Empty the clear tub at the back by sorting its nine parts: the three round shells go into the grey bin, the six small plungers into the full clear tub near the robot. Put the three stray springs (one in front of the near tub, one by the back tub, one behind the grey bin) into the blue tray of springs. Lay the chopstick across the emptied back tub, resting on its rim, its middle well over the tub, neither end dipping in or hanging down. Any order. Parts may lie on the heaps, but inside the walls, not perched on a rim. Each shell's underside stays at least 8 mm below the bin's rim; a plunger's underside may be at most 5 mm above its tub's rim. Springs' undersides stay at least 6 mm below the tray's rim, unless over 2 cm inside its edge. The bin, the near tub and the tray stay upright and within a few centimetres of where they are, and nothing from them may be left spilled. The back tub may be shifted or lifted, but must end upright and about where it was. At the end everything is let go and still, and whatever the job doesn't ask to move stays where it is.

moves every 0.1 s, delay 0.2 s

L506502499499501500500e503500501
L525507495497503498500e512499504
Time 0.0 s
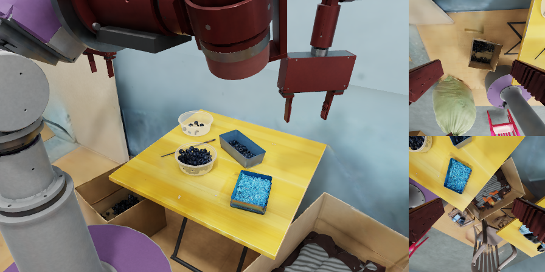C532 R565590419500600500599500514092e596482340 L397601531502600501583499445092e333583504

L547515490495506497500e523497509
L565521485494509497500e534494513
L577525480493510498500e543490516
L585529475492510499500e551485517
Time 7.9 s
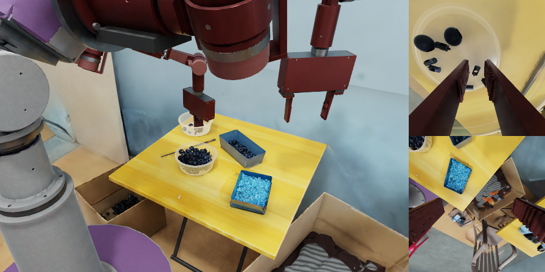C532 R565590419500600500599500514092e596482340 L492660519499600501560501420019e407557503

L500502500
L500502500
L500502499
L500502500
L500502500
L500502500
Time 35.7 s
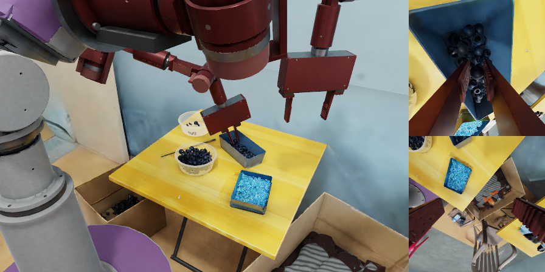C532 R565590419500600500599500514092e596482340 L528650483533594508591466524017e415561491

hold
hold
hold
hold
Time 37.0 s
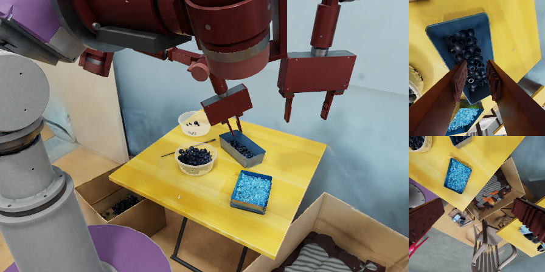C532 R565590419500600500599500514092e596482340 L529640483534594509591465524025e413556497

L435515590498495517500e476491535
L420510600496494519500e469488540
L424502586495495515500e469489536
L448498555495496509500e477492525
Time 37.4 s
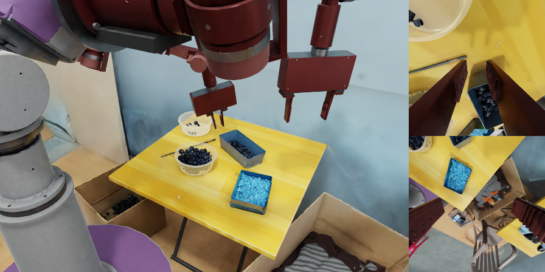C532 R565590419500600500599500514092e596482340 L504646515511599507595487529024e407554505

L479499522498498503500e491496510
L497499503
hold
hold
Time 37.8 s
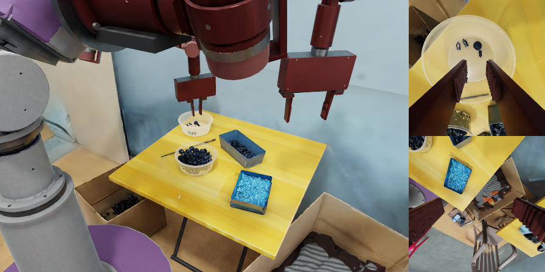C532 R565590419500600500599500514092e596482340 L491645529503600503594496533024e400552513

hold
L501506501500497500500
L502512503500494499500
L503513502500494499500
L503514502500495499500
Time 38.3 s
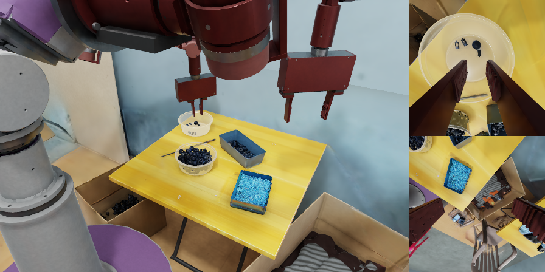C532 R565590419500600500599500514092e596482340 L491647529504600503593495537024e400553513

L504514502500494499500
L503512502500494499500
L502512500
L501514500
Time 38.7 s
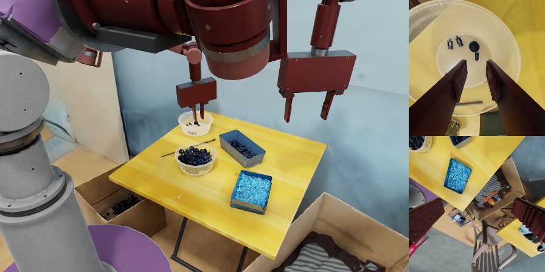C532 R565590419500600500599500514092e596482340 L493653530506600504589493545024e402555510

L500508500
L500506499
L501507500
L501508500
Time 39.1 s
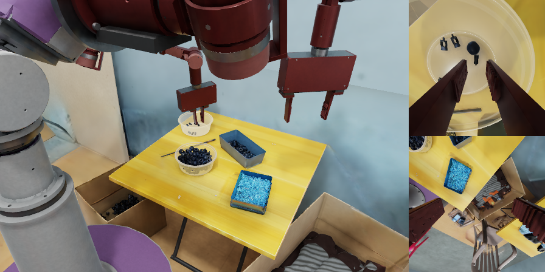C532 R565590419500600500599500514092e596482340 L493657531506600504589493546024e403556508

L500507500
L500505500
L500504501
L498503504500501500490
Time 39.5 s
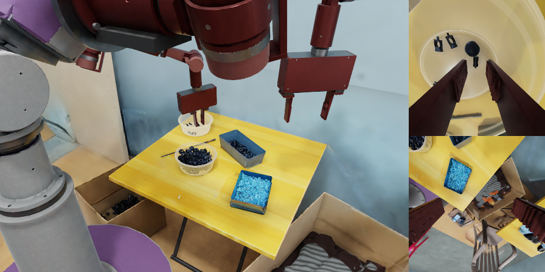C532 R565590419500600500599500514092e596482340 L493660531506600504589493546024e404557506

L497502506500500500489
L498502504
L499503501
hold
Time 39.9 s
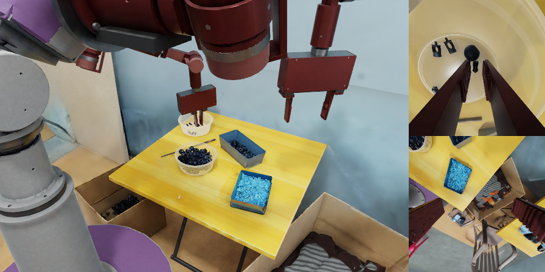C532 R565590419500600500599500514092e596482340 L492660532506600504589493545014e405558506

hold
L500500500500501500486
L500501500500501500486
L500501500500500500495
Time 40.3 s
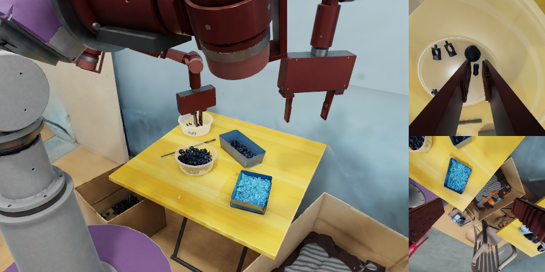C532 R565590419500600500599500514092e596482340 L492661532506600504589493545005e405558506

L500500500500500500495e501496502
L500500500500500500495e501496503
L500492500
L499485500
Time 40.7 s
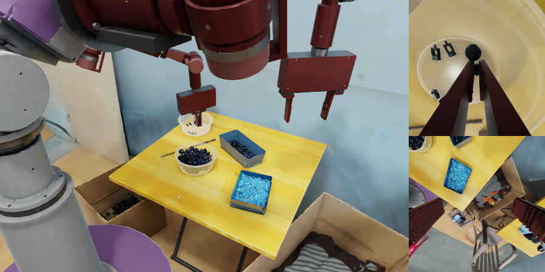C532 R565590419500600500599500514092e596482340 L492661533506600504589493545005e404556507

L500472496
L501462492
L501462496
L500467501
